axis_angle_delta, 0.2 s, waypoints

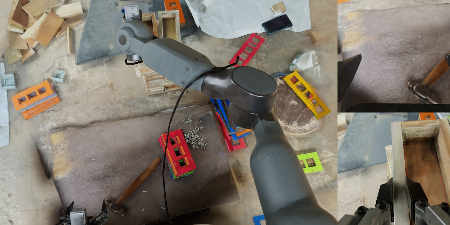R 816 -94 340, 67 -11 -74, -16 -99 0, 15. L 301 204 188, 80 -14 -59, -17 -99 -1, 101. Camera 105 -19 1161, 41 -11 -91, -26 -96 0

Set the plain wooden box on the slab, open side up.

right position: -2.9 1.2 4.0; rotation: 0.31 -0.48 0.82 0.9; gripper: 0.0
